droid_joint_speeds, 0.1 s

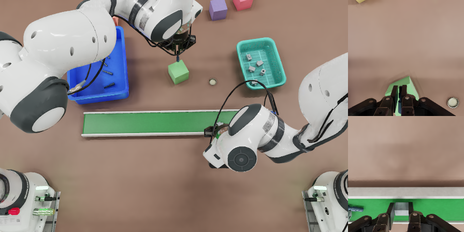R joints 34 13 31 -148 -84 145 -40, 229 -150 47, 51 0 -86, -2 100 -1, 23. L joints -57 41 12 -85 -7 127 -46, 502 3 115, 5 1 -100, 4 -100 0, 8. Camera -86 0 1038, 34 2 -94, 0 -100 -2

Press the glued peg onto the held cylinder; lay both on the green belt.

[-0.01, -0.01, 0.00, 0.00, 0.00, 0.02, -0.01, 0.54, 0.00, 0.00, 0.00, 0.00, 0.00, 0.00, 0.00, 1.00]
